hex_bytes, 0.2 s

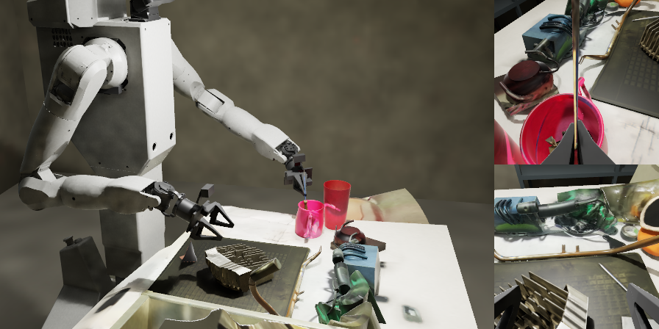R -65 732 1460, 88 36 -32, -34 -1 -94, 89. L 202 787 1861, 19 37 -91, -98 9 -17, 3. Camera 931, 0 34 94, 100 0 0

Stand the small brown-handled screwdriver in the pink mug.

8008008008008008000307F080880E8077F57F6D36
